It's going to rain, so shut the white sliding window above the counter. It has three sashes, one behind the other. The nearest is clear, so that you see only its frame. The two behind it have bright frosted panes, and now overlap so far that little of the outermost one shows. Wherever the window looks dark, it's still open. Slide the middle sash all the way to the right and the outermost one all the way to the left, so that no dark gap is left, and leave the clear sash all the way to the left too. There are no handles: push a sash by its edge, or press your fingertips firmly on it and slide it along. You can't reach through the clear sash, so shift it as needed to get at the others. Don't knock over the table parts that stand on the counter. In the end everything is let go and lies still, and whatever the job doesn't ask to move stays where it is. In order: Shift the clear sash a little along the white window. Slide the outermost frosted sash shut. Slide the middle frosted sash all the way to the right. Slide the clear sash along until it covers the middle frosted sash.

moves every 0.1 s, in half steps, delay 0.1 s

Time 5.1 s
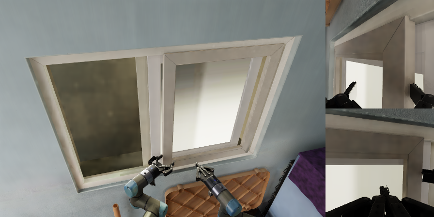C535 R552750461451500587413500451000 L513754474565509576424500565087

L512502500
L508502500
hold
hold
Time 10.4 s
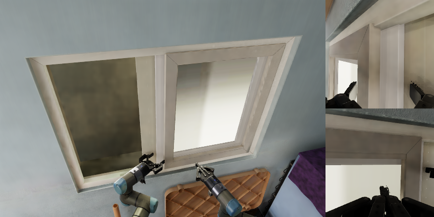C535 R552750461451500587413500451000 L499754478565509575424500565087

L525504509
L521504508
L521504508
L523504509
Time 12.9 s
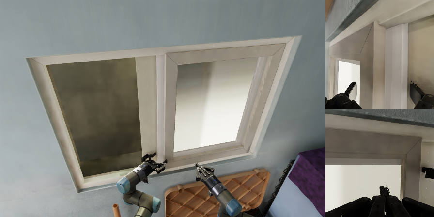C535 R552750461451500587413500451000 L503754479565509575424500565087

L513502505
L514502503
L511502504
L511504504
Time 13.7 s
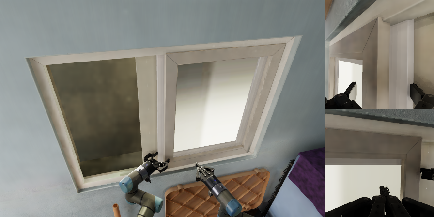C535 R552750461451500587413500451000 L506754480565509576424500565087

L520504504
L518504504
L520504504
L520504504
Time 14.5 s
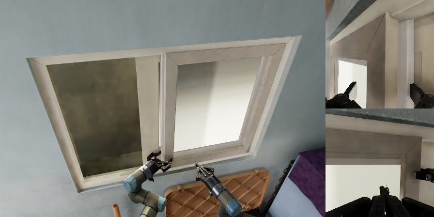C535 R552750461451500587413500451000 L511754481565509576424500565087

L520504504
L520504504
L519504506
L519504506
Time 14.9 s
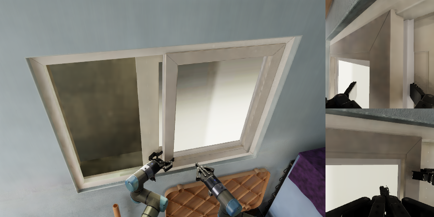C535 R552750461451500587413500451000 L514754482565509576424500565087

L519504506
L518504504
L518504504
L517504506
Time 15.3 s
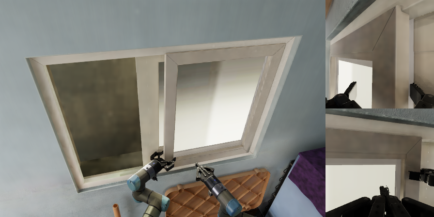C535 R552750461451500587413500451000 L516754483565509576424500565087

L519504506
L519504506
L520504504
L520504504
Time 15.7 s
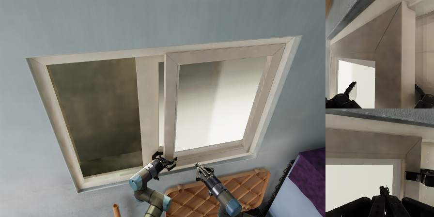C535 R552750461451500587413500451000 L519754484565508576424500565087

L518504504
L516504503
L514504503
L510504502
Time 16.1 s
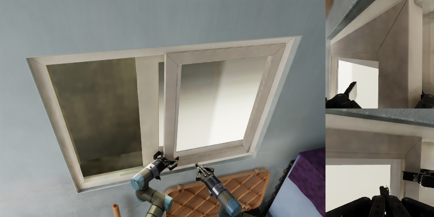C535 R552750461451500587413500451000 L521754484565509576424500565087

L508504502
L506504501
L506504501
L504504501
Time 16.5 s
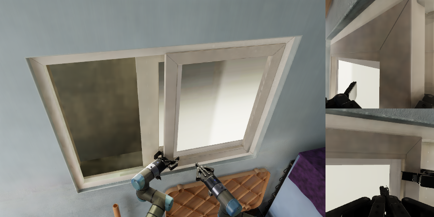C535 R552750461451500587413500451000 L521754484565509576424500565087

L504504501
L504504501
L504504501
L504504501
L504504501
L504504501
L504504501
L504504501
L495506497
L483506494
R492494500504502503500 L454510484
R485488501505502503500 L429506477502498498500
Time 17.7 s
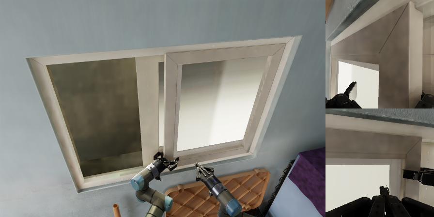C535 R552750461451500587413500451000 L520755484565509575424500565087

R467474501511506506500 L410520471505496497500
R455464501517508508500 L406526471509494494500
R428444502526512513500 L410532473509494494500
R416434503532514515500 L417528475509494494500
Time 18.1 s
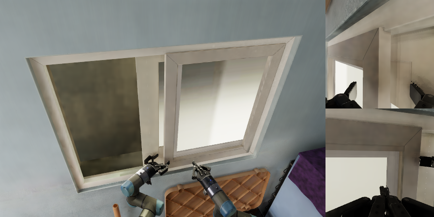C535 R546745461455491589411500455000 L504759479563505577423500563087

R400424502535518517500 L439520488505496495460
R398420501538518516500 L456512497503496496460
R394418501540518516500 L478504506500498498460
R394418501540518514500 L486504509500500500460
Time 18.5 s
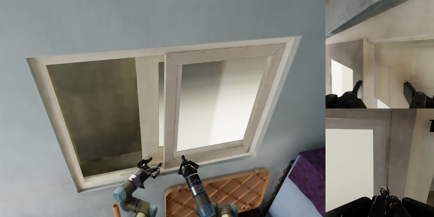C535 R528732462467467588406499465000 L494762477561500579421500561063

R394424507538516512500 L493498513500500498460
R395430515535514509500 L495502515500500500460
R401444533529508508500 L498504518500500500464
R406452540523506507500 L496502518500500500480
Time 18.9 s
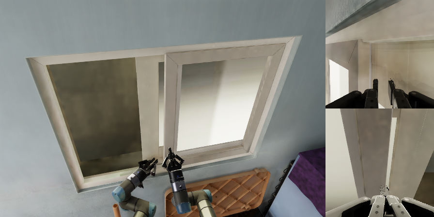C535 R510718463478445581404500474000 L492762479561500579421500561013

R416464550519502506500 L498502518500500500493
R420466551518502504500 L496502518
R440480555512500502500 L496504518
R456488556508500502500 L496504518
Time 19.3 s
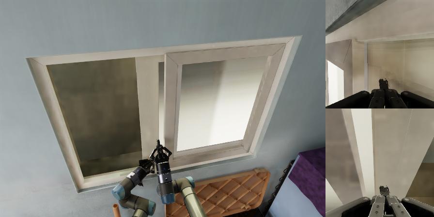C535 R495711472482435573403500475000 L491762482561500579421500561000

R475496550 L498504512
R483498545 L498502510
R489502534 L495504505
R492502529 L495504505
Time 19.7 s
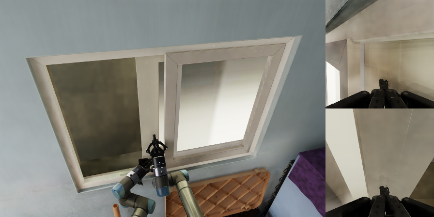C535 R490710481482433572403500475000 L491762484561500579421500561000

R494502517 L493504505
R496500511 L493504503
R495502505 L493504503
R493502505 L494504501
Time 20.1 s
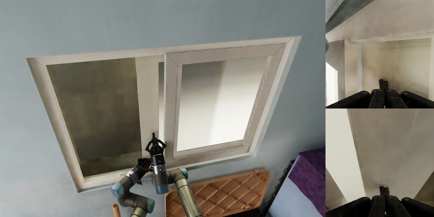C535 R489710484482433572403500475000 L489762484561500579421500561000

R493504503 L496502501
R493504503 L498504502
R491504502
R492504500
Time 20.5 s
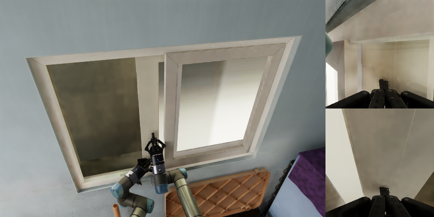C535 R488710484482433572403500475000 L489763484561500579421500561000

R494502501
R498502502
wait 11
R498502502 L496502501
R496504501 L496502501
R494504501 L494502501
R493504503 L494502501
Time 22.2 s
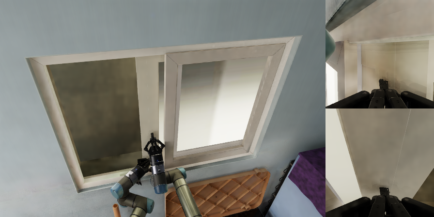C535 R487710484482433572403500475000 L489763484561500579421500561000

R493504503 L492502500
R493504503 L492502500
R493506503 L492500500
R495504503 L494500501
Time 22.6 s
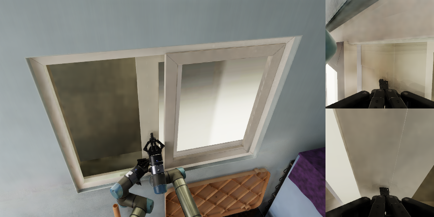C535 R486710484482432571403499475001 L488763484561500579421500561000

R497504504 L496500501
R497504504 L496500501
R497504504 L496500501
R497504504 L496500501
R497504504 L496500501
R497504504 L496500501
R497504504 L496500501
R497504504 L496500501
R497504504 L496500501
R497504504 L496500501
R497504504 L496500501
R495506503 L494500501
R495506503 L494500501
R493506503 L492500500
R494506501 L492500500
R492506500 L490500500
R492506500 L492500500
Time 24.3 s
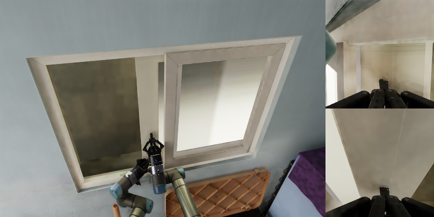C535 R485710484482432572403499475001 L488763484561500579421500561000

R496504501 L494500501
R498504502 L494500501
R498504502 L494500501
R498502502 L496500501
L496498501
L496498501
L496498501
R500502502 L496498501
R500502502 L496498501
R500502502 L496498501
R498502502 L496498501
R498502502 L496498501
R500502502 L496498501
R498504502 L494500501
R496506501 L492500500
R490506500 L488500500
R488508500 L486500499
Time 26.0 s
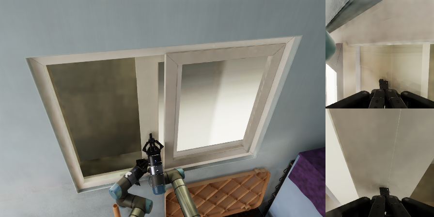C535 R484711484482433572403500475001 L487764484561500579421500561000

R486508499 L482500498
R484508501 L480502498
R482506500 L478500498
R482506500 L478500498
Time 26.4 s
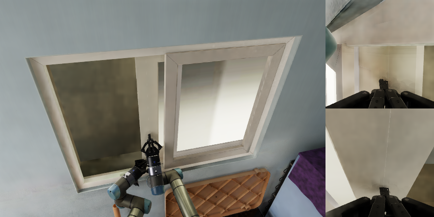C535 R482712483482432571403499475001 L485764483562500579421500562000

R482508500 L478500498
R482508500 L476500497
R482508500 L476500497
R482508500 L476500497
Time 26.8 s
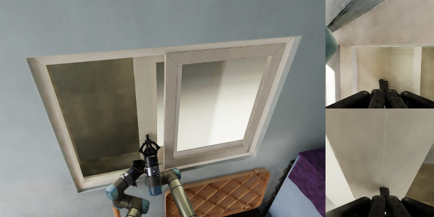C535 R479712482482432571403499475001 L482764482562500579421500562000

R480508500 L478502498
R480508500 L478502498
R480508500 L478502498
R482508500 L478502498
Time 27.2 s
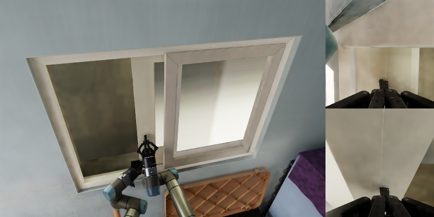C535 R476712482482432571403499475001 L479765482562500579421500562000

R482508500 L478502498
R482508500 L478500498
R482508500 L476500497
R482508500 L476500497
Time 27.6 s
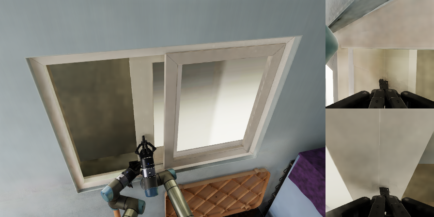C535 R474713481482432571403499475001 L476765481562500579421500562000

R482508500 L476502497
R480508500 L478502498
R480508500 L478502498
R480508500 L478500498
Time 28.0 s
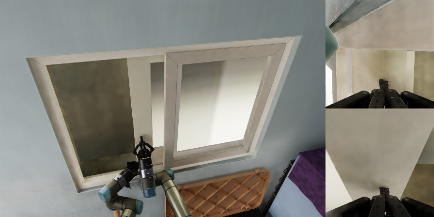C535 R471713480482432571403499475001 L473765480562500579421500562000

R482510500 L478502498
R482510500 L478502500
R482508500 L478502500
R482508500 L476502499
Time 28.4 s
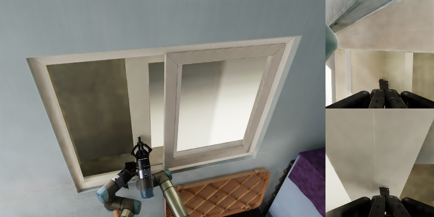C535 R468714480482432571403499475001 L470765479562500579421500562000

R480508500 L474502497
R482508500 L476502499
R482508500 L476502499
R482508500 L478502500
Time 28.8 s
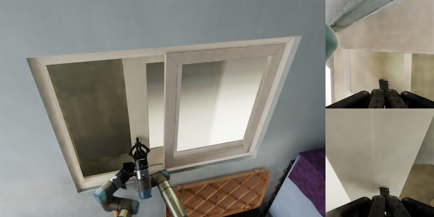C535 R465714479482432571403499475001 L466766479562500579421500562000

R480508500 L476502499
R482508500 L476504499
R482508500 L476504499
R482508500 L476504499
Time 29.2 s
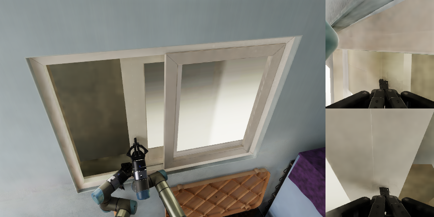C535 R462715478482432571403499475001 L464766478562499579421499562000

R482508500 L476504499
R482508500 L476504499
R482510500 L476504499
R482508500 L476504499
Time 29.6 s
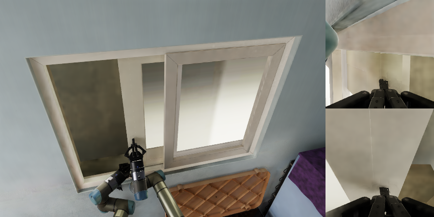C535 R459715477482432571403499475001 L460766477562499579421499562000

R482508500 L476504499
R482508500 L476504499
R482508500 L476504499
R482508500 L476506499
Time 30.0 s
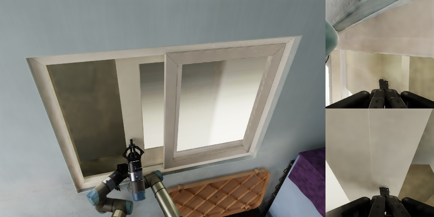C535 R457716477482432571403499475001 L458766476562499579421499562000

R484508501 L478506500
R485508501 L480504500
R487508502 L482504500
R489508502 L484504501
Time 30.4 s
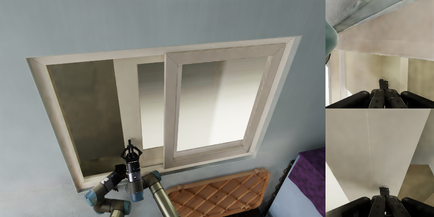C535 R454716476482432571403499475001 L455766476562499579421499562000

R493506503 L487504502
R497506504 L491502502
R497504504 L493502503
R497504504 L495502503
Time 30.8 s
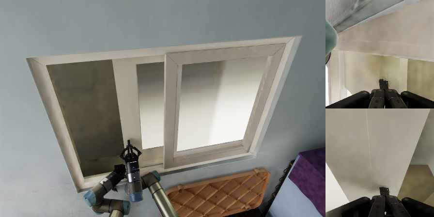C535 R453716476482432571403499475001 L454767475562499579421499562000

R497504504 L493502503
R499504504 L493502503
R499504504 L493502503
R499504504 L495502503
R499504504 L495502503
R499504504 L493502503
R499504504 L493502503
R499504504 L495502503
R499504504 L495502503
R505504497 L499502496
R508504489 L504502489
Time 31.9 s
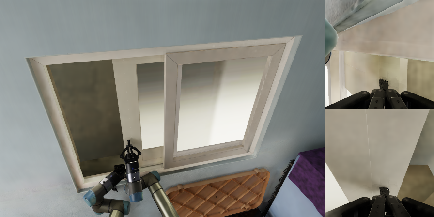C535 R453717476482432572403499475001 L454767475562500579421499562000

R523500488 L521500488
R533492486 L537492489
R555486499 L561488502
R570482508 L575486511
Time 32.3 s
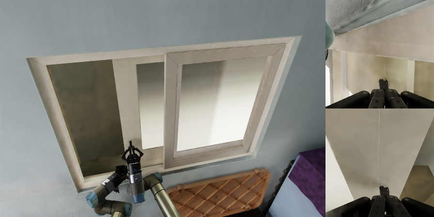C535 R457717474482433572403500475001 L457767474561500579421500561000

R594474519 L600482520
R604472521 L609486526
R608470522 L615486528
R602472521 L609486526
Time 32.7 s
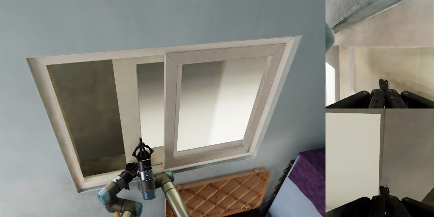C535 R470714478482433572403500475001 L472765477561500579421500561000

R584478519 L589488524
R566482518 L571490521
R538490516 L541496521
R523492515 L527498518
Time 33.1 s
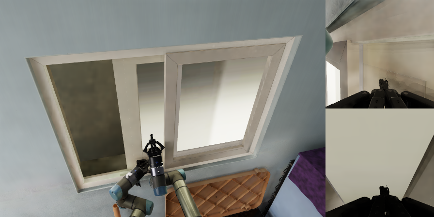C535 R487711482482433572403500475001 L489762482561500579421500561000

R506496511 L507500514
R500502510 L502500509
R495502505 L499500504
R493502503 L497500504
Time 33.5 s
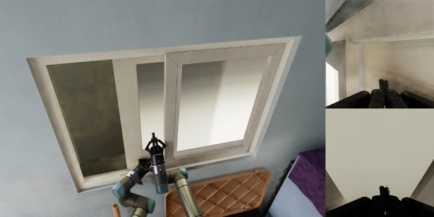C535 R488710484482433572403500475001 L490762484561500579421500561000

R493502503 L496500501
R491504502 L493502503
R492502500 L491502502
R492504500 L489502502
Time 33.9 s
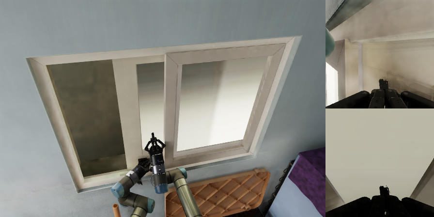C535 R488710484482433572403500475001 L490762484561500579421500561000

R494504501 L491502502
R496504501 L493502503
R498502502 L493502503
L493502503
L493502503
L495502503
L495502503
L495502503
L493502503
L493502503
L495502503
L495502503
L495502503
R496504501 L493502503
R494504501 L489502502
R490506500 L485504501
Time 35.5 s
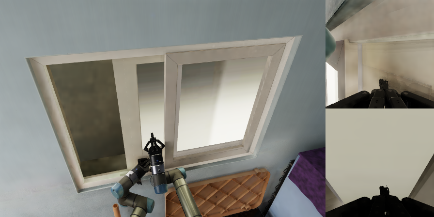C535 R487710484482433572403500475001 L489762484562500579421500562000

R488508500 L482504500
R486508499 L480502500
R484508499 L478502500
R500500500 L500500500
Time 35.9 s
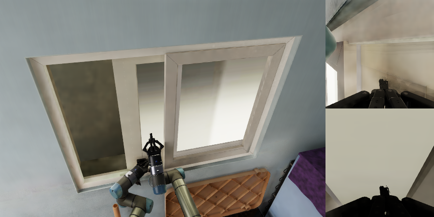C535 R485711484482433572403500475001 L488763484562500579421500562000

R500500500 L500500500
R504498501 L506500499
L516492501
L522498502
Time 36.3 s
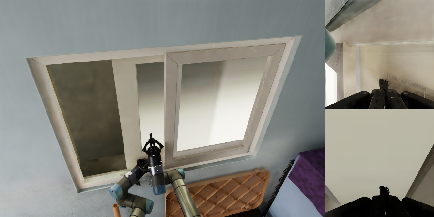C535 R485711484482433572403500475000 L488764484561500579421500561000

L520496502
L512500502
L504500501
hold
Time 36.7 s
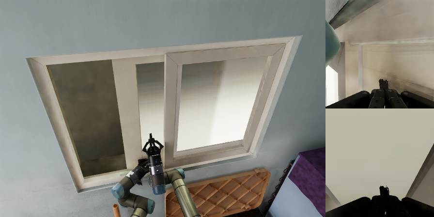C535 R485711484482433572403500475000 L490763484561500579421500561000

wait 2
L498500498
L489502492
L484504489
L486498491
L493496494
L498494498
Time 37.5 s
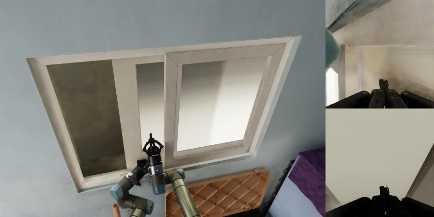C535 R485711484482433572403500475000 L488764483561500579421500561000

L498494498
L498494498
L498496498
L498496498
L498496498
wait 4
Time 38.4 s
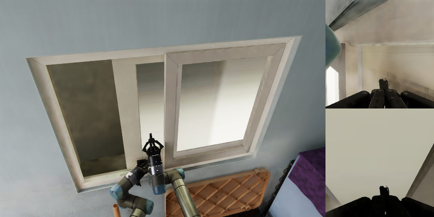C535 R485711484482433572403500475000 L488764483561500579421500561000

hold
R500500498
R501500494
R502500492
R502498492
R501496494
R501496496
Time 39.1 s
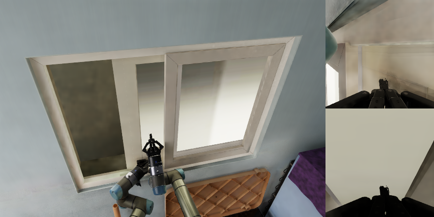C535 R485711483482433572403500475000 L488764483561500579421500561000

R501498496
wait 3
R500498502 L500500502
R497500504 L497500504
R495500505 L495500505
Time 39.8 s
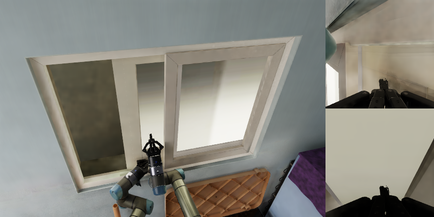C535 R485711483482433572403500475000 L488764483561500579421500561000

R493506507 L494504507
R493506507 L495506505
R493508505 L493506505
R491508504 L493506503
